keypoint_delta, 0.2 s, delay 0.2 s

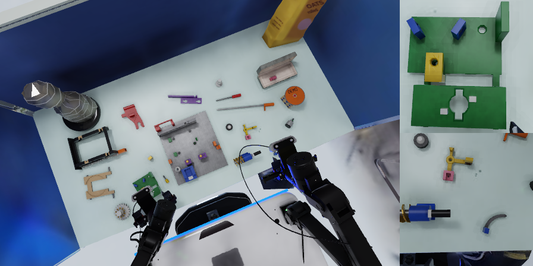R 253 775 35, -16 89 43, 93 0 36, 19. L -177 929 -115, -28 87 41, 84 1 55, 82. Camera 968, 0 99 15, 100 0 0

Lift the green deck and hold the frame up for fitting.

R500500500496500498504500501 L497513508508500503500502500
